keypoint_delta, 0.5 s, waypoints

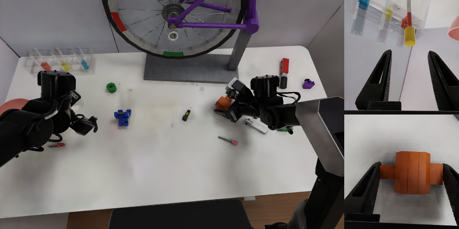R 183 675 353, -53 70 48, 66 -1 75, 71. L -325 542 305, -41 64 65, -72 22 -66, 47. Camera 696, 0 91 42, 100 0 0

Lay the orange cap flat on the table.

R499502500527501529473501468 L501500500495501497501499504
